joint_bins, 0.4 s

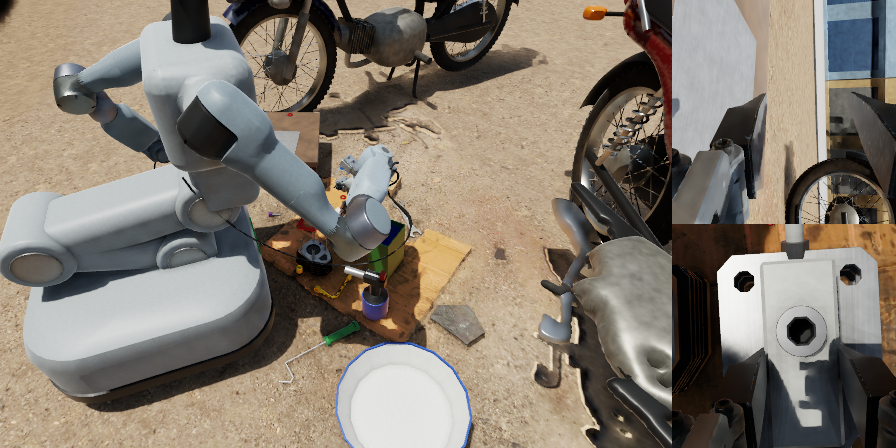R joints -19 68 -46 82 -15 -21 -68, 354 48 153, -16 31 -94, 87 49 1, 36. L joints 130 -78 -56 -86 -115 14 54, 91 520 271, 95 27 -15, 16 -2 99, 41. Camera -20 -871 1109, 24 66 -71, 94 -35 0

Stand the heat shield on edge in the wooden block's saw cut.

122 137 125 104 125 142 139 0 101 133 148 170 124 121 159 106
